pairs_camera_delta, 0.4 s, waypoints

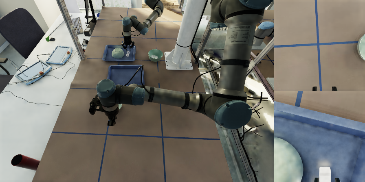R -90 -434 1496, 2 67 74, 98 -17 13, 30. L -131 167 806, -3 58 81, 9 -81 58, 29. Camera 999, 0 -59 -81

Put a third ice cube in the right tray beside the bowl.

R: position x=-1 y=-26 z=-25 rotation rx=+0.1 ry=+0.3 rz=+0.2 grip=-1 | L: grip=+1
